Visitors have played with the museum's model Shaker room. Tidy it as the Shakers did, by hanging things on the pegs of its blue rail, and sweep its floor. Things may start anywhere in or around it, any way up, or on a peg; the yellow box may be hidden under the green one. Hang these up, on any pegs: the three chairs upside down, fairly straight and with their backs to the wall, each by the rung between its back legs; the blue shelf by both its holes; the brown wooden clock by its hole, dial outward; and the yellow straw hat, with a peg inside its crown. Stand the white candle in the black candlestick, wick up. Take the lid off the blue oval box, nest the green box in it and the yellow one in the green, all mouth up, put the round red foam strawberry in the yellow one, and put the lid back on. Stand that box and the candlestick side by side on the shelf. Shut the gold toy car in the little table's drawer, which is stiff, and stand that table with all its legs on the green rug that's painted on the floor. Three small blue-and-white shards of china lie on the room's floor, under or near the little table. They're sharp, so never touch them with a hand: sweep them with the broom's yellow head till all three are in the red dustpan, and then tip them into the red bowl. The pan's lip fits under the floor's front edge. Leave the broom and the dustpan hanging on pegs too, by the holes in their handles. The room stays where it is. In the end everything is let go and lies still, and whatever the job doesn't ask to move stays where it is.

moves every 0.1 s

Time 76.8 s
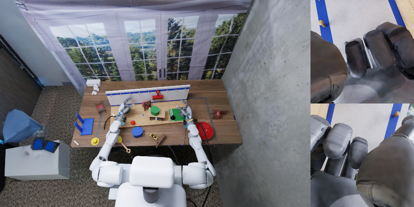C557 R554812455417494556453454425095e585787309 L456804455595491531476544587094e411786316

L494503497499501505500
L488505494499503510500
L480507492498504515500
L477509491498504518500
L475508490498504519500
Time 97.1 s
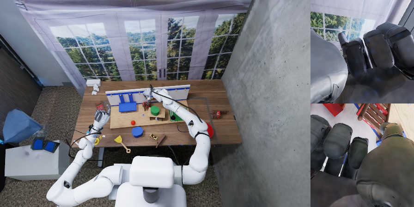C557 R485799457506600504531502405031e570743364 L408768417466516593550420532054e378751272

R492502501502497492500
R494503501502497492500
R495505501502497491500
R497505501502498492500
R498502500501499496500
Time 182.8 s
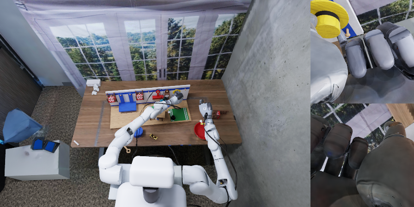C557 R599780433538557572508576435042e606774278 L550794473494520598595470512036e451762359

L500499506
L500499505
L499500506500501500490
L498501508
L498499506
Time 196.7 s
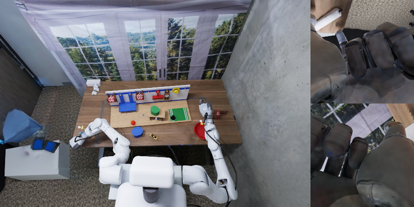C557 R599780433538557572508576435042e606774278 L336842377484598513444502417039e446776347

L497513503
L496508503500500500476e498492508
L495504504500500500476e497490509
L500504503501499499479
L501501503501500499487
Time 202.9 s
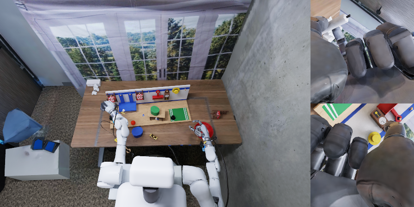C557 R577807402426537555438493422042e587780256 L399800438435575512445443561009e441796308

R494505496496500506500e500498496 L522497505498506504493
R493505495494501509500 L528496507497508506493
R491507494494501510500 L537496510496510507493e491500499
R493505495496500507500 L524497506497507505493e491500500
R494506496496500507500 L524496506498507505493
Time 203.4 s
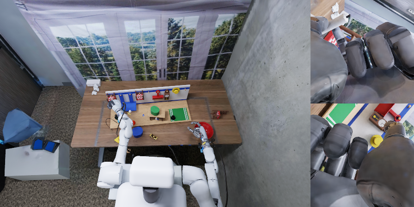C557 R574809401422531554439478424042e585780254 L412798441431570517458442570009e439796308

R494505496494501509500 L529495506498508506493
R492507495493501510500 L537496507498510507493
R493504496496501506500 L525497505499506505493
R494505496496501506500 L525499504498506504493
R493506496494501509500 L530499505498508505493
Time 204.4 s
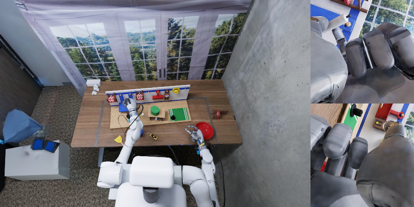C557 R569815398417516553447447434042e582780251 L442796445425558532488440579009e439796309

R495506499496501506500 L525498504499506505493
R496504500497501505500 L525499503499506505493
R497505500496501506500 L530499503499507506493
R496507500496501506500 L538500504498509506493
R497504501497500504500 L526499503499506504493
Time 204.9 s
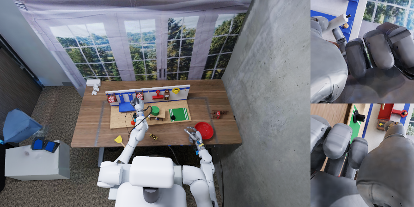C557 R567818397417511554452438438042e580781251 L457795447425552540503442581009e439796312

R498502501 L525498503500506504493
L531500503499507505493
L538501503498509506493
L526499502499506504493
L526498502500506504493
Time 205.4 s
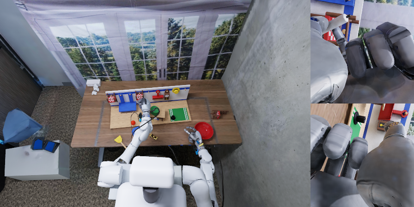C557 R567819398416511554453437439042e580781252 L471795447426547548517444581009e440795314

L532500502499507506493
L539501502499509506493
L527500502499506504493e498497510
L525500501499506504493e498496510
L530500502499508506493
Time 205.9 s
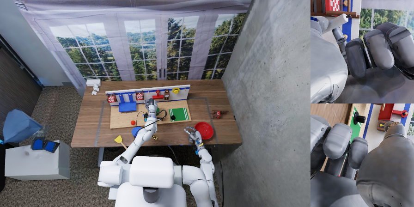C557 R567819398416511554453437439042e580781252 L486795448428541556531447579009e442794319

L537502501499509507493
L526501501499506505493
L527502500499506504493
L532503499499508505493
L538504498498510507493
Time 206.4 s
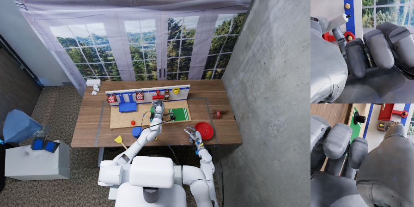C557 R567819398416511554453437439042e580781252 L501797447432535565547453575009e444792322

L525502499499506505493
L525503499499506504493
L531508497498509506493
L537510495498510507493
L524506496499506505493
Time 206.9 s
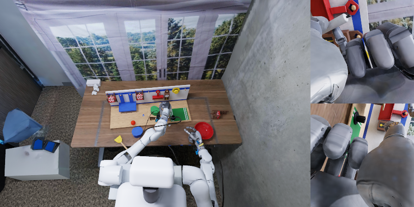C557 R567819398416511554453437439042e580781252 L516800445438531572561460569009e447790326

L524508495499507505493e500495510
L529512494498509507493e500494512
L532516493498510509493
L519509496499506506493
L520510495498507506493
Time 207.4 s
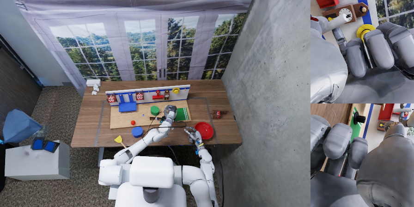C557 R567819398416511554453437439042e580781252 L528805442445526579573469561009e448788330

L525515494497509508493
L528518492497510508493
L524518493498509507493
L519518494498508507493
L515517495498507507493
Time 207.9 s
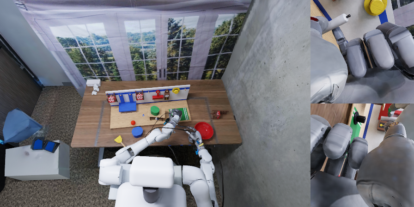C557 R567819398416511554453437439042e580781252 L539814438455523586585482550009e450786333

L512512497498506506493
L507507498499504503493
L505506499499503502493
L504509499499503503493
L502510499499502504493
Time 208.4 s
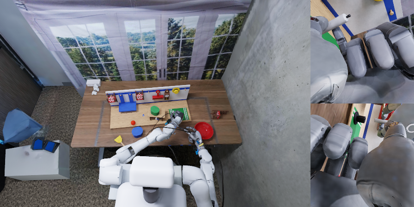C557 R567819398416511554453437439042e580781252 L542819437459522588589489544009e451785335

L503508499499502503493
L504507499499503502493
L503507499499503502493
L501507499499502503493
L499505500
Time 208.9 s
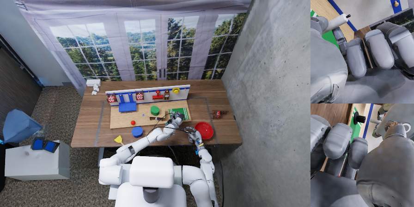C557 R567819398416511554453437439042e580781252 L544822437461522590591493541009e451784336

L500503500
hold
hold
hold
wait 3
L500503500
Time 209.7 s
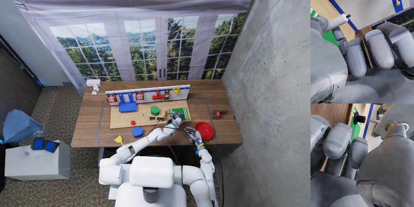C557 R567819398416511554453437439042e580781252 L544822437461522590591493541009e452784337

L500506500499500499493
L500508500
L500505500
L499506500
L500507500
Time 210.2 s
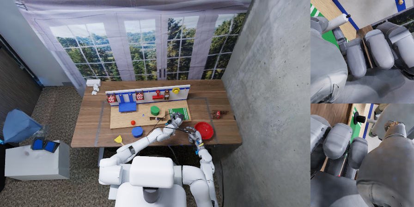C557 R567819398416511554453437439042e580781252 L544825437462522590591493541009e452784336

L499508499
L500508499
L500509499
L500509499
L500506499
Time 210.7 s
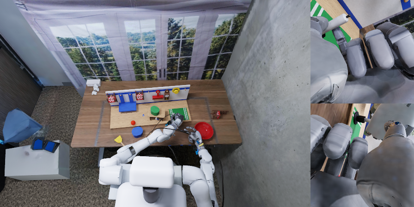C557 R567819398416511554453437439042e580781252 L544828437462523590591493541009e452784336

L500502499
hold
hold
L500501499500500500514
L500501499500500500513
L500500500500500500508
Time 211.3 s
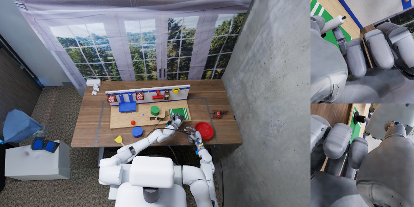C557 R567819398416511554453437439042e580781252 L544828437462523590591493541017e453785336

L499500500
hold
hold
R509488500503501495500 L499498499500500500510
R517475500506503491500 L500496499500500500510
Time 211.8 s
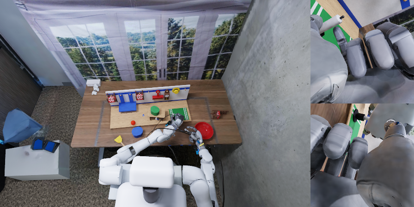C557 R569816398417513555449440438042e581781251 L544828436462523590591493540024e452785335

R514479499505502494500 L499497500500500500505
R513480501504501494500 L501498494
R517476504506502490500 L503497489
R521469507508502489500 L506497484
R520470507507501489500 L505502485498501500508
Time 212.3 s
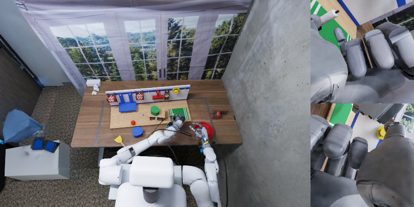C557 R578804400422520559439456434042e584778250 L546826432462523590591493540028e452786334

R521470508507502489500 L505506487497503500508
R521468508508502489500 L503508489497503500500
R521468508508502489500 L498511494496504500512
R521468509508502489500 L496515499495505500512
R520468509508502489500 L492516504496504500506
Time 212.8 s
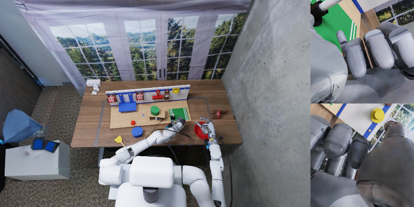C557 R588789403429528564430477432042e588777251 L548831428470530591594494533043e450786334

R520468509508502488500 L493508505
R518470508507501489500 L495503503
R515474506506501492500 L498500502
R513479505505501493500 L498500501
R508489503503501496500 L498500501
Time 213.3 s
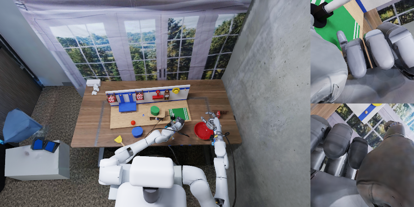C557 R596777406435532569426494433042e592776253 L546832429470530591594495533044e448786334

R506491502503501497500 L498500501
R506491502502501497500 L498500501
R507489503502501497500 L498500501
R505490502502500497500 L499500501
R504492502502500497500 L499501501
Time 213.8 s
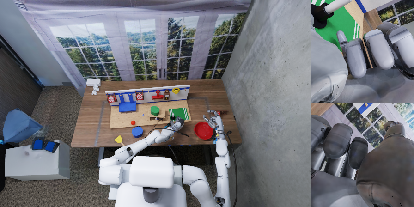C557 R599773407437533570426500433042e593775255 L546832429470530591594495533044e448786334

R504494502502501497500
R505493502502501497500
R504493501502500498500
R503495501
R501498500
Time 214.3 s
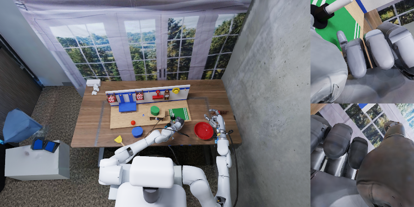C557 R601771408439534571425504434042e594775255 L546832429470530590594495533044e448786335

hold
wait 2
L496503510
L493506519
L491506522
L493504518
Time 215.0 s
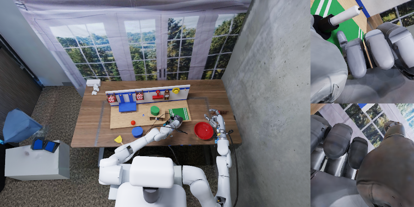C557 R601770408439534571425505434042e594775255 L543835435470531590594495533044e448784337

L498504509500500500479
L501505503500500500479
L503503500500500500468
L503501499500500500476
L502500498500500500481
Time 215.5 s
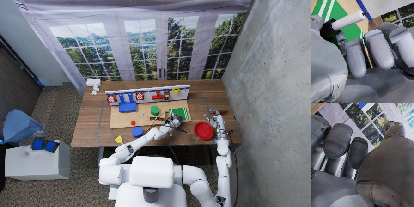C557 R600770408439534571425505434042e594775255 L543836438470530590594495533021e449784338

L502500498500500500482
L502500498500500500482
L502492498
L502485498
L502477500
L500474502
L500482502
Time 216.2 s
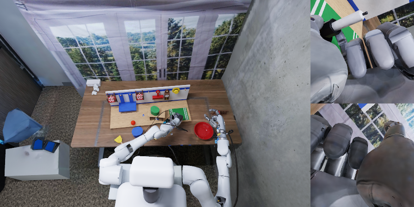C557 R600770408439534571425505434042e594775255 L543828437470531590594495533021e448783339

L500493501
hold
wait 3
L495488504500499500490
L489475508500497500490
L478463519501495499490
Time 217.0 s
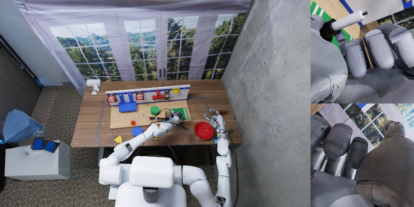C557 R600770408439534571425505434042e594775255 L540823439467531589593496536021e447782340

L471460526501494499490
L463463530502494500490
L461465531502494500490
L462473526501495500490
L466478522501495500490
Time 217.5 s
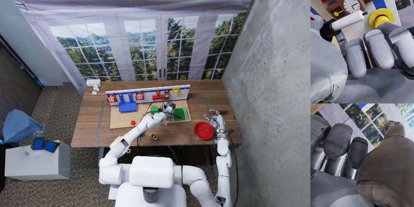C557 R600770408439534571425505434042e594775255 L523808451459530586590495544021e440778345

L468482519501496500490
L467485515501496499490e480493505
L464487513502496499490e478494503
L462489512502495501490
L463492506501495500490
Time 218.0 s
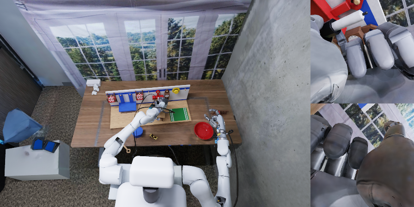C557 R600770408439534571425505434042e594775255 L507802458453529583586494550021e431776346

L463495501500496500490
L461498499500496500490
L461500496500496500490
L463502491500496500490
L463504488500496500490
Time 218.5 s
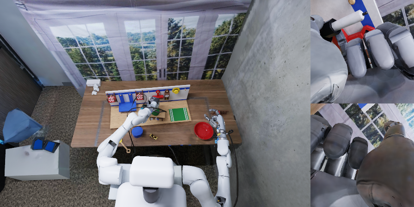C557 R600770408439534571425505434042e594775255 L489801456448529580583494556021e421777341

L464507487500495500490
L463508487500495500490e475499483
L465509487499496500490e474497483
L462509491500496501490
L462509494500495501490
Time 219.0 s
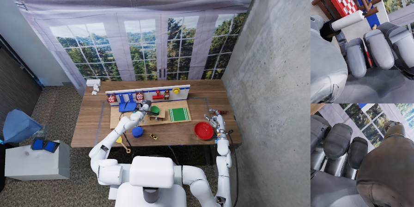C557 R600770408439534571425505434042e594775255 L471805451442529576578494562021e409777332

L462511494499495501490
L463510495499495500490
L463510497500495500490
L463510497500495500490
L477507498500497500490
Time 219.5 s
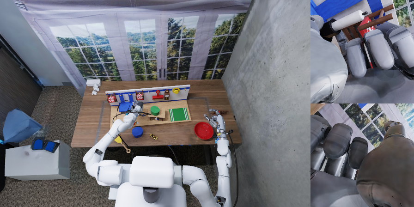C557 R600770408439534571425505434042e594775255 L454809450436530571573494568021e402776325

L477507498500497500490
L471508498500496500490
L462511498499494501490
L476508499499496500490
L478507500500497500490e492494496
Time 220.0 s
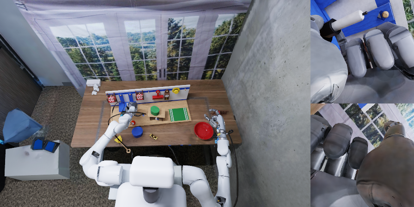C557 R600770408439534571425505434042e594775255 L441813450431530566568495573021e398775321

L476508502500497500490e491494495
L472510501500496501490
L478508501500497500490
L487505500
L489504503500498500490
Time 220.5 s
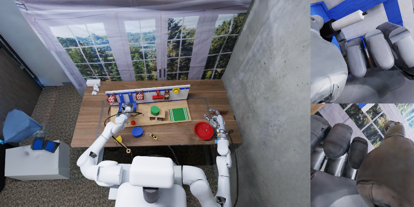C557 R600770408439534571425505434042e594775255 L431816451428530563565495576021e396773320

L491504505
L492504506500498500490
L494502506
L496502505501498499490
L496502505
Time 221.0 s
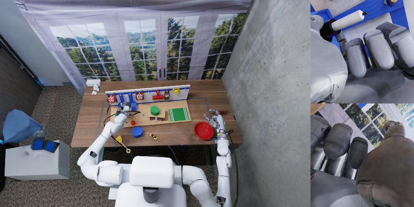C557 R600770408439534571425505434042e594775255 L427818453426530561562495578021e396774320

L496503504
L496502504500499500490
L498500503
L501499502
hold
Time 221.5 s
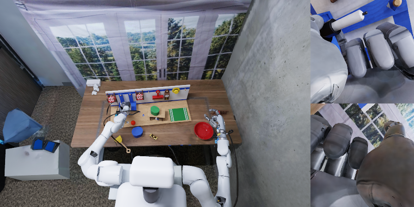C557 R600770408439534571425505434042e594775255 L426819454426530560561495579021e397774321

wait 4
L499501503
L499503505
L499503507
L500502507
L500500505
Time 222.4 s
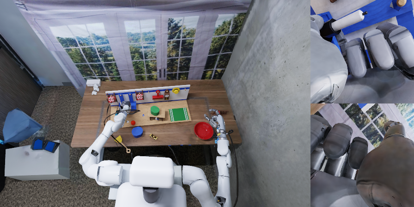C557 R600770408439534571425505434043e594775255 L426820456425530560561495579021e398774323

L501501505
L500503506
L500503507
L500502506
L501503504
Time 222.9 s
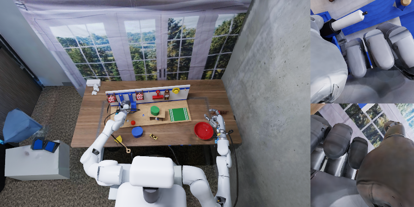C557 R600770408439534571425505434043e594775255 L425822459425529560561495579021e399774324

L501506503
L501508502
L501506502
L501503501
hold
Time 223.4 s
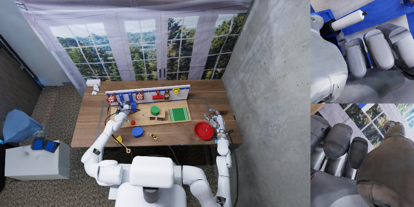C557 R600770408439534571425505434043e594775255 L425824460425529560561495579021e400775325

hold
hold
L501500500500500500514
L501500500500500500513
L501500500500500500510
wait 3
L499498500500500500508
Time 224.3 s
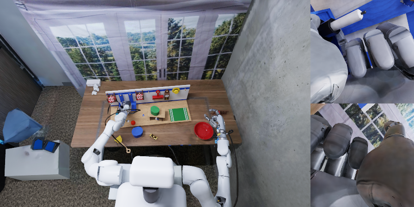C557 R600770408439534571425505434043e594775255 L426824460426530560561495579030e400775325

L499496500500500500508
L507493494
L514491488
L519493484500500496500
L519495482499499493500
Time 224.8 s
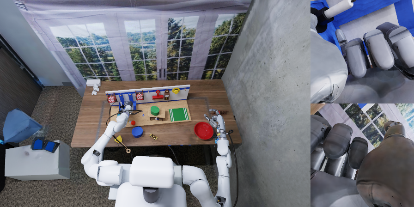C557 R600770408439534571425505434043e594775255 L432821455426532559561493579035e400776322

L514496481499497488500
L513498481499497483500
L509500480498496481500
L508500478498495482500
L508500477498495482500
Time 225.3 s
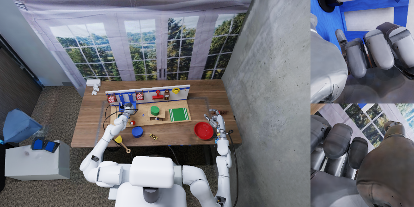C557 R600770408439534571425505434043e594775255 L438819446436555553551478583035e399779313

L509502477498495482500
L508503477498494482511
L508503476498494482511
L508503475497494482513e500505475
L508503475497494482509e501504475
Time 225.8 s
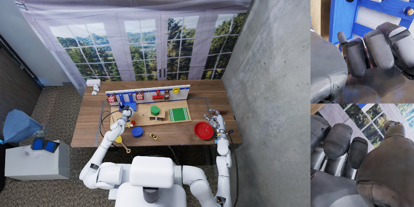C557 R600770408439534571425505434043e594775255 L443819434453576545533468589051e400783302

L507503476497494483512
L508504476497493482509
L508503476497493482512
L508504475497493483509
L508504475497492483512
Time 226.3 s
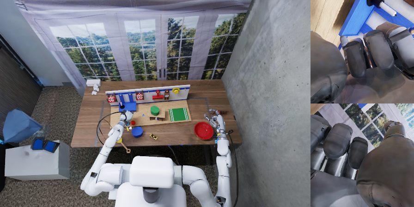C557 R600770408439534571425505434043e594775255 L447820423475590536512466593070e404787289

L509504475496492482509
L509504475496492483512
L507504476496491483510
L508505475495491483511
L507506475495491484508
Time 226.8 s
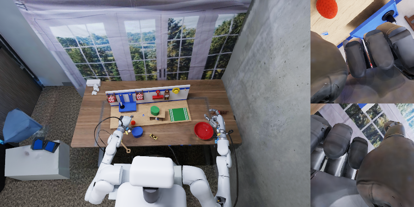C557 R600770408439534571425505434043e594775255 L452821411499596526488474596089e413790275

L508505476495490484500
L508506475495490483500
L509506477495491484500
L506506480496491487500
L505504485497494490500
